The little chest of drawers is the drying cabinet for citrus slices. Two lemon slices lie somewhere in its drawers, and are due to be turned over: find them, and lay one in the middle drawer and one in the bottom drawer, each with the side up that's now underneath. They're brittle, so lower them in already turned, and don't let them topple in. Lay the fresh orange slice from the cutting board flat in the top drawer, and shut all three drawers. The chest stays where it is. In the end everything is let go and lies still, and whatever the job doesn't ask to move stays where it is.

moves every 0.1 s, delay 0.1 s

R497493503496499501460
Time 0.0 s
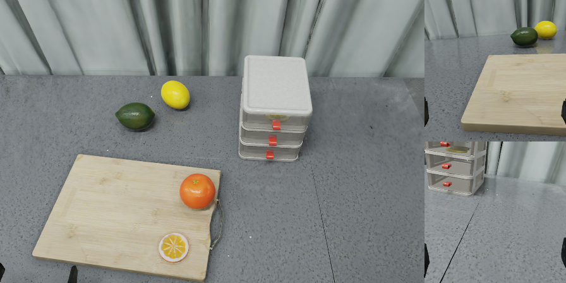C552 R567649294494513599599485508106 L427649299497513599600509502107

R495486506492498503460
R487468517485498506460
R481445527481498509465
R473439541480500509478
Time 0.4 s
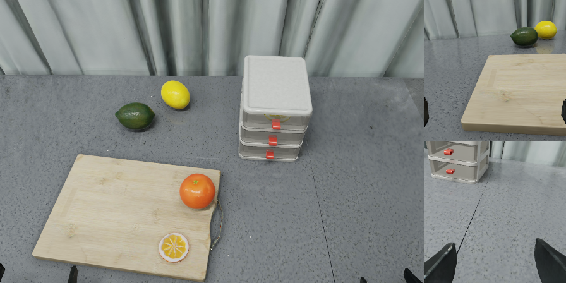C552 R565648297492528596599490511053 L427649299497513599600509502107

R469444549480503508492
R465456556484507505500
R464463559487509502500
R461472559490510500500
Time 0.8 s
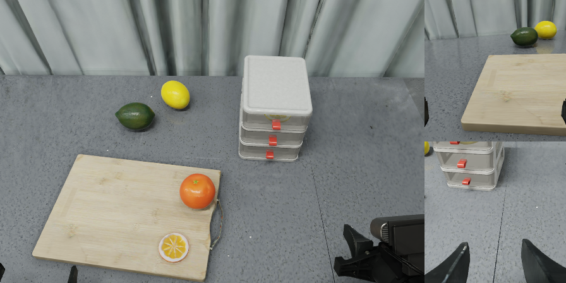C552 R553634312489552585599503511038 L427649299497513599600509502107

R459477557492510499500
R458485553495511498500
R458486550499511498500
R465487541501510498500
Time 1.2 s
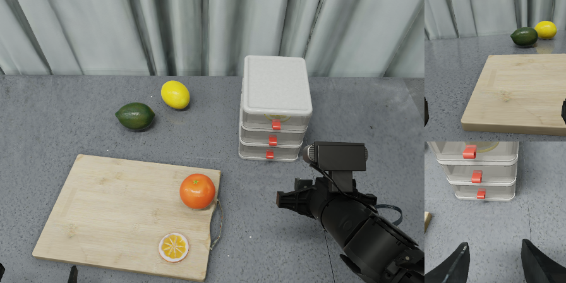C552 R537635331496565576600504502038 L427649299497513599600509502107

R472486534503510498500
R484481523505508497500
R494476516506507498500
R504470509507505498500
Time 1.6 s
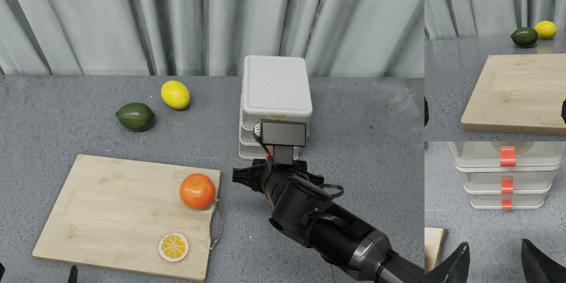C552 R524641342501569573600503495038 L427649299497513599600509502107

R510467506508504498500
R513466503508504498500
R514466503508504498500
R514466502508503498500
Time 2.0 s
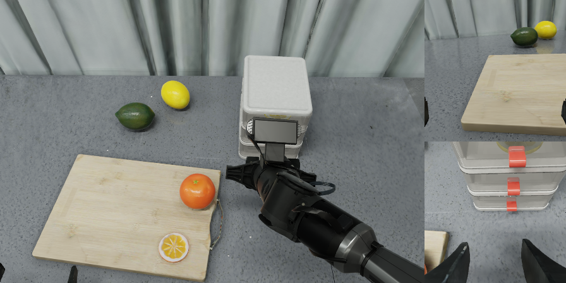C552 R522641343502569572600502495038 L427649299497513599600509502107

R514466502508503498500
R512470501507503499500
R509479500505502500500
R505489500
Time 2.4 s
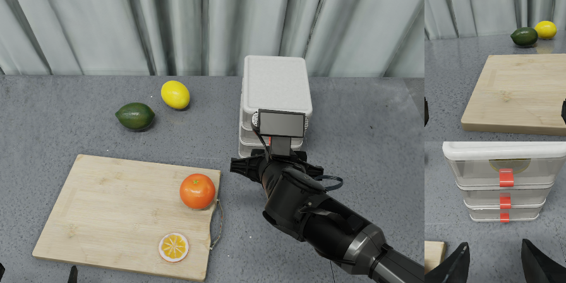C552 R524635344505565576600501493038 L427649299497513599600509502107

R502497500
hold
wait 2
R501502504498500500500
R502503508497500500500
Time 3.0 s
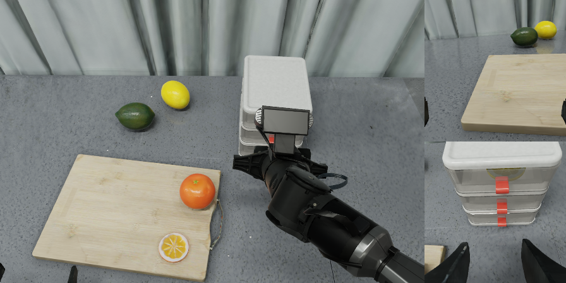C552 R525633344505564577600501492038 L427649299497513599600509502107

R504508518493500500500
R504515526489500500500
R504520532487500500500
R504521533486499500500
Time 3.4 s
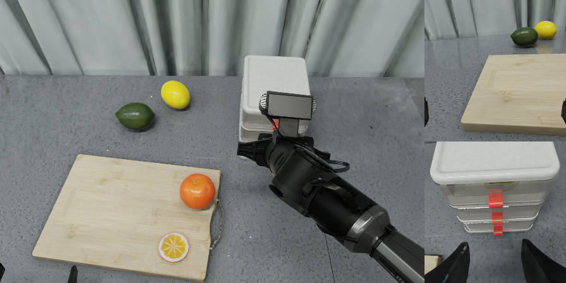C552 R528634350506568573600501490038 L427649299497513599600509502107

R501516528490499501500
R499510522493498501500
R497505515496498502500
R496501512498498502500
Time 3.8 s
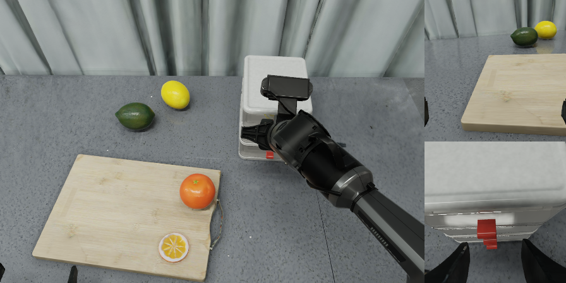C552 R530638359508576565599499490038 L427649299497513599600509502107

R495500508
R495500506
R495499503500499503488
R495499501500499503488
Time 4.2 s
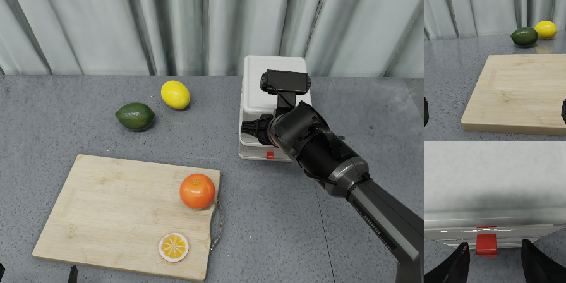C552 R530639362508577564599498490036 L427649299497513599600509502107

R495499500501499503494
R495499500500499503500
R495499500500499503500
R495499500
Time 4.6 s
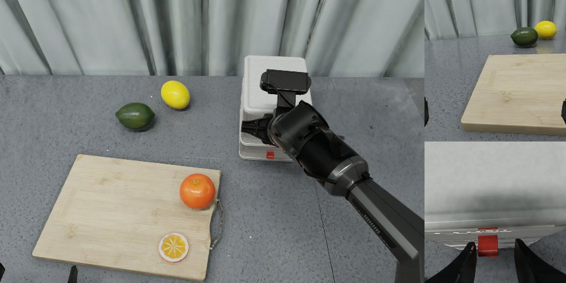C552 R530639362507577564599499490027 L427649299497513599600509502107

R496498501
R497498502
R498498502
R499498501
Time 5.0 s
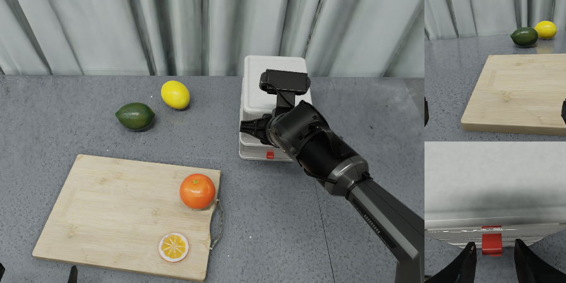C552 R529639362506577563600501490027 L427649299497513599600509502107

hold
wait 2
R500500500501500500495
R500500500500500500495
R500500500500500500495
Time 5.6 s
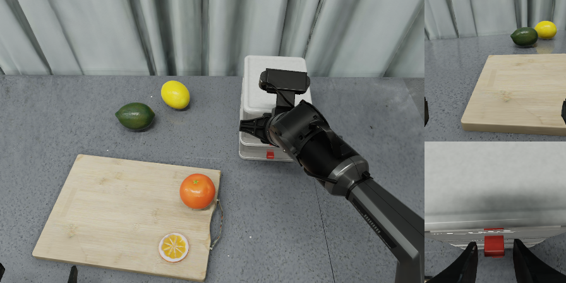C552 R529638362505577564600501491024 L427649299497513599600509502107

R501500499500500500495
R501501499500500500495
R501501499500500500495
R501500500500500500495
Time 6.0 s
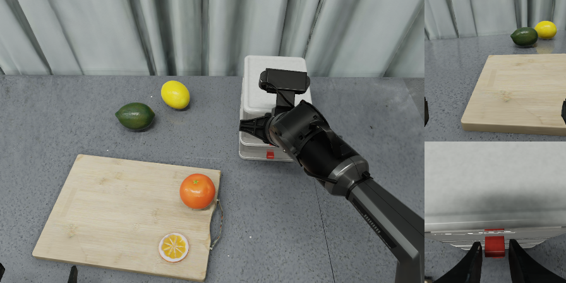C552 R529639362505577564600501491017 L427649299497513599600509502107

R501500500500500500495
R501500499500500500495
R501500500500500500495
R501500500500500500509
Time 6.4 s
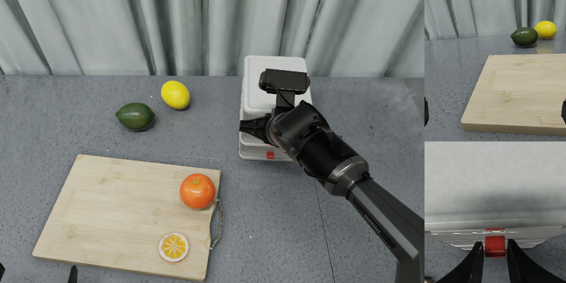C552 R529639362505577564600501491015 L427649299497513599600509502107

R500500497
R500500493
R500501486
R499501479
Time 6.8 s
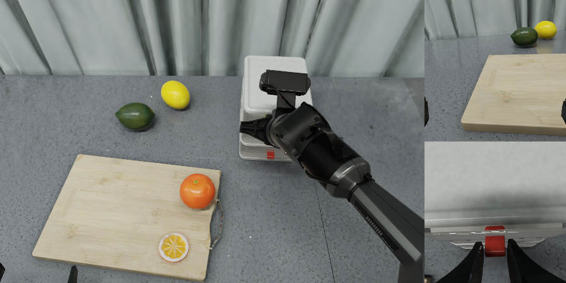C552 R529639361504576564600501492015 L427649299497513599600509502107

R498501475
R498502474
R498502477
R498502481
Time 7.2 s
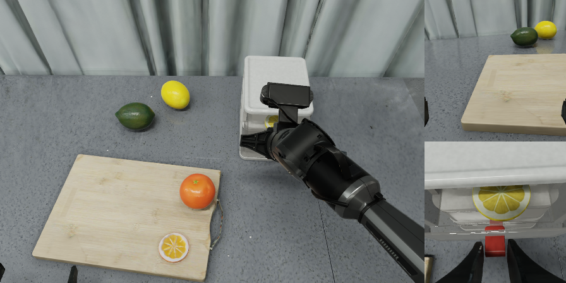C552 R529639353504577564600502492015 L427649299497513599600509502107

R498502487
R498502491
R498502495
R498502498
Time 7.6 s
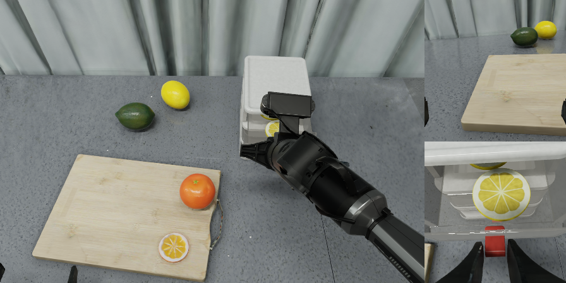C552 R528639349504576564600502492015 L427649299497513599600509502107

R498502499
R498502499
R498502499
R498502500
hold
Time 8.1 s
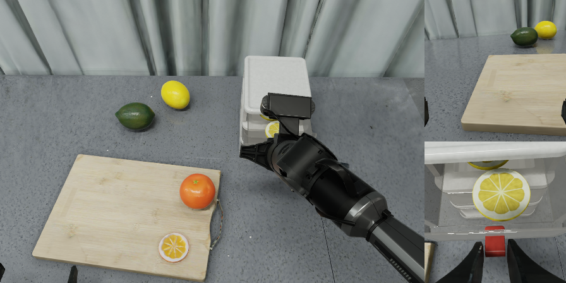C552 R528639348504576565600502491015 L427649299497513599600509502107

hold
hold
R500501500499500499517
R500501500499500499517
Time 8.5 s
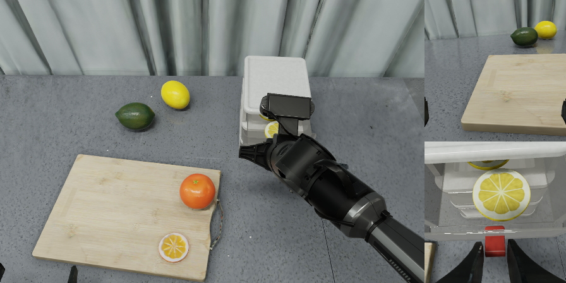C552 R528639348504576565600502491019 L427649299497513599600509502107

R501501501500500499509
R501502501
R501502500
R501502500
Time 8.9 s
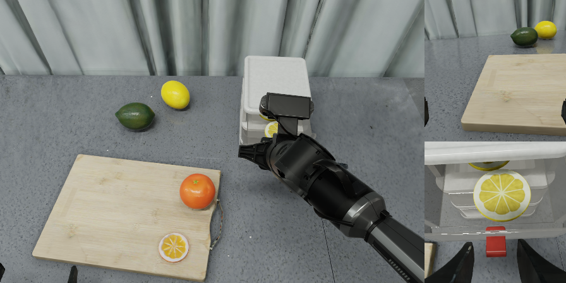C552 R528638348505576565600502491031 L427649299497513599600509502107

R501494497
R500485495
R501471496497500500500
R501459498494500500500
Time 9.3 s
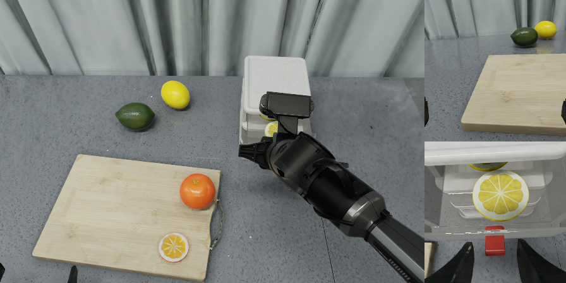C552 R528636348506576564600501490031 L427649299497513599600509502107

R501465510492499501500
R504478522491499500500
R504501526494499500500
R502516524496499500500
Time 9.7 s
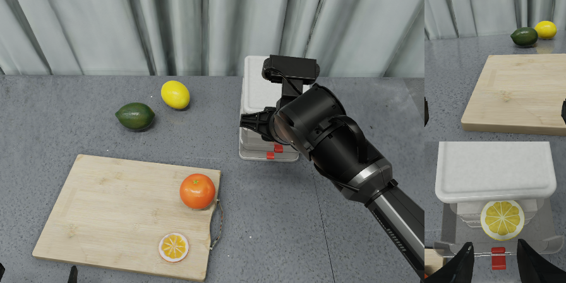C552 R528625353505580559600501490031 L427649299497513599600509502107

R500521518
R498518515
R498511510502499503500
R498507507502499503500
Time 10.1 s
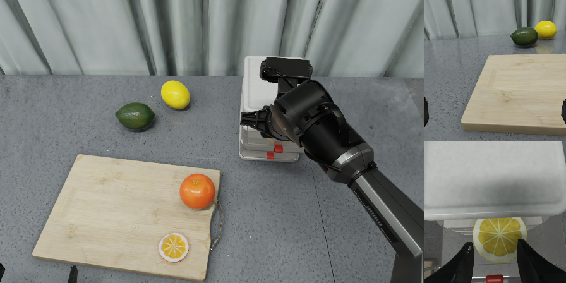C552 R529633358507583556600498490031 L427649299497513599600509502107

R499501504502499503500
R499498502502500503500
R499496496501500503500
R499496491501500503500
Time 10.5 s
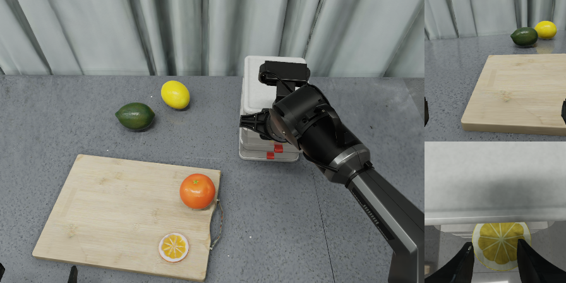C552 R529636360506582556600498491031 L427649299497513599600509502107

R498495480502500503500
R496493469502500503500
R496493462502500503500
R496493460
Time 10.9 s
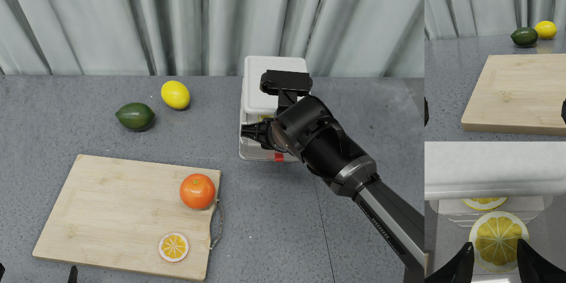C552 R529636353506583556600499491031 L427649299497513599600509502107

R496494465
R497495470
R498497479
R499498486
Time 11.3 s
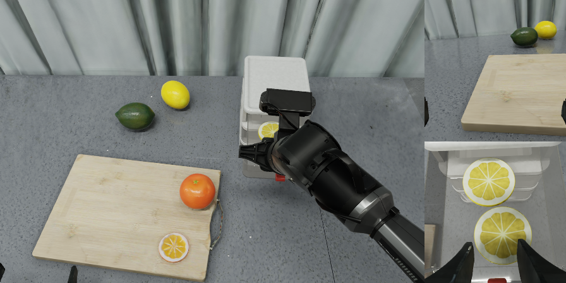C552 R527635342505582557600500491031 L427649299497513599600509502107

R499498492
R499499496
R499499497
R500499498
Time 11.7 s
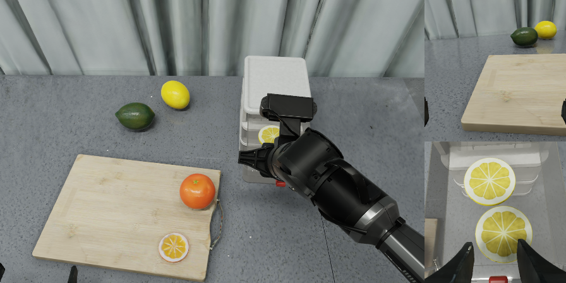C552 R527634340505582557600500491031 L427649299497513599600509502107

R500499498
R500499498
hold
hold
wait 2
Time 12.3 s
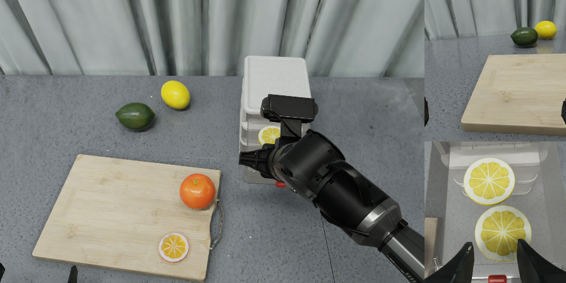C552 R527634339505582558600501491031 L427649299497513599600509502107

hold
R500500502498501500532
R501499505497502499532
R504500510493505499519
R507504515489508497500
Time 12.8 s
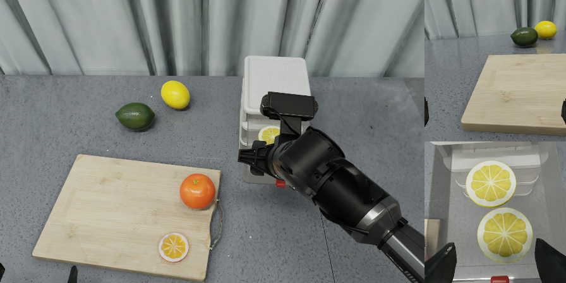C552 R527633340505582557599502490062 L427649299497513599600509502107

R509510514488509497500
R508515511488508497500
R506513507492506497500
R505509504496504497500
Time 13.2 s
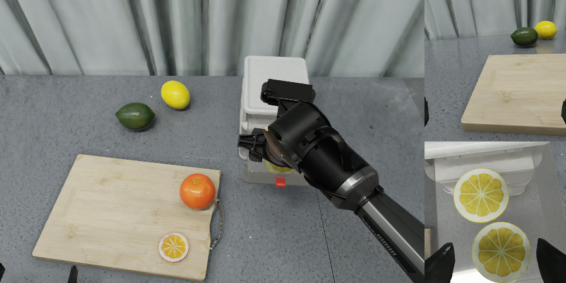C552 R528635345511587548598498481063 L427649299497513599600509502107

R504505502498503498500
R504502501
R504500500
R504500500
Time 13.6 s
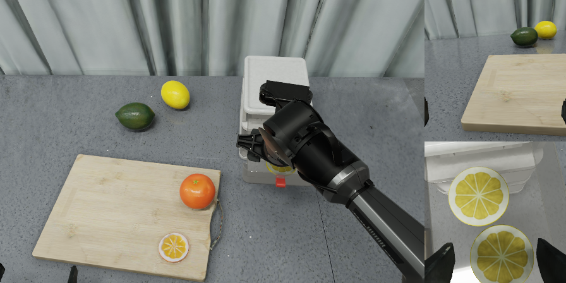C552 R528637346512588546598497479063 L427649299497513599600509502107

R504500500
R504499500
R504500500
R503500500
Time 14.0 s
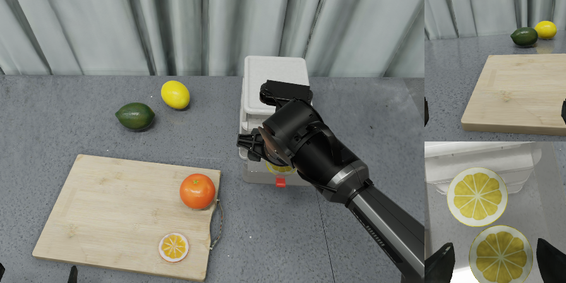C552 R528637346513588545598496479063 L427649299497513599600509502107

R502500500
hold
hold
hold
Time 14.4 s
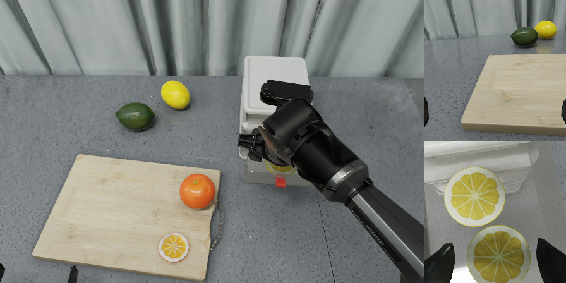C552 R529637346514588545597496478063 L427649299497513599600509502107

R502501500498500500500
R504502500497500501500
R503506500497500501500
R500509499
R497510498
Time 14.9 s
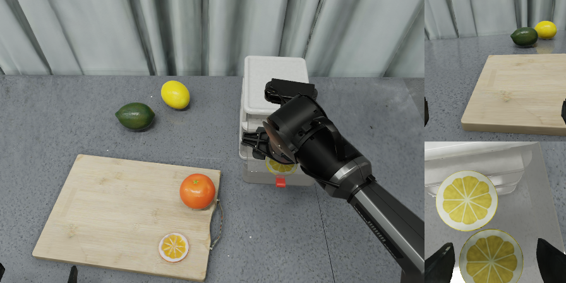C552 R531637346515589543597495477063 L427649299497513599600509502107

R497510499
R496507500
R496505500
R497505499
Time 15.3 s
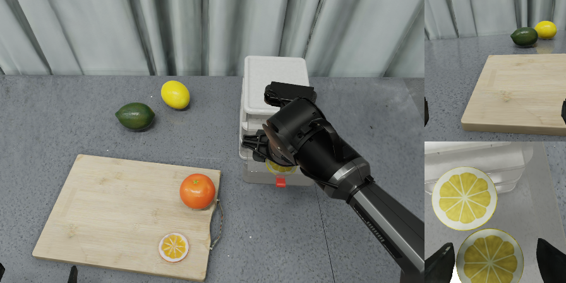C552 R531639346515589543597495478063 L427649299497513599600509502107

R497505499
R497505499
R497505499
R497504498
R498502499
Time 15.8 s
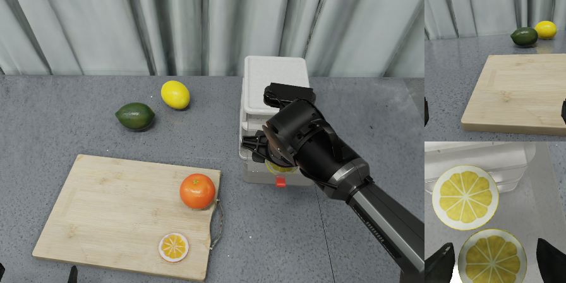C552 R531640346514589543597495478063 L427649299497513599600509502107

hold
hold
R499500500500499500495
R499500500500499500495
R499500500500500500492
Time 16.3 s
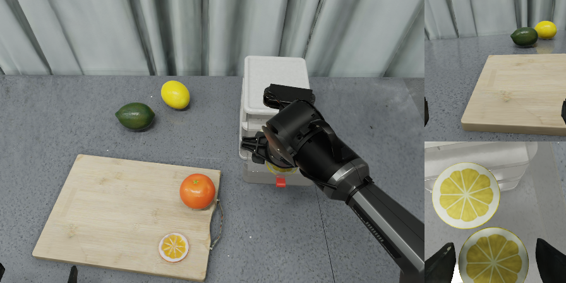C552 R530640346514590542597496478060 L427649299497513599600509502106

R500500500500500500492
R499500500500500500492
R499500500500500500495
R500500500500500500495
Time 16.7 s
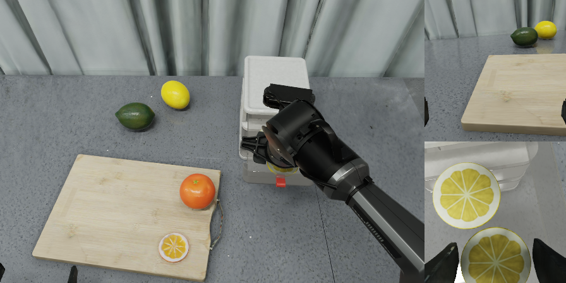C552 R530640346514590542597496478057 L427649299497513599600509502107

R500500499500500500506
hold
hold
hold
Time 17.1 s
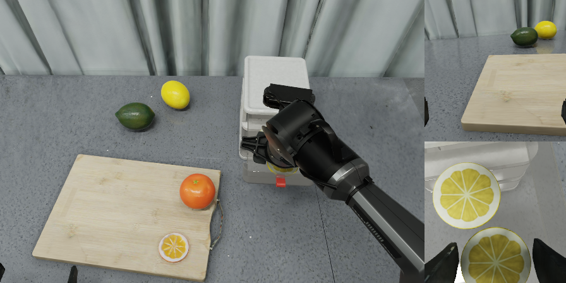C552 R530640346514590542597496478057 L427649299497513599600509502106

R500493499
R500487499502500500500
R500482499505500499500
R501478499507499498500
R502480500507500498500
R504483500505500499500
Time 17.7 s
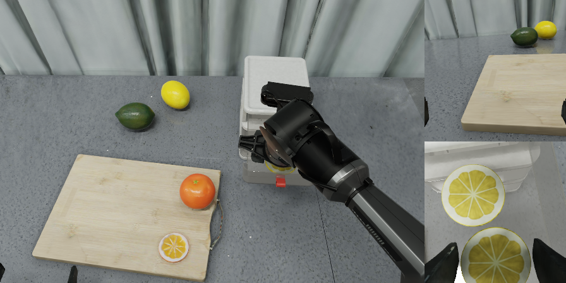C552 R529638346513588545598496479057 L427649299497513599600509502106

R504488501503501499500
R504490501
R504490501
R504491501
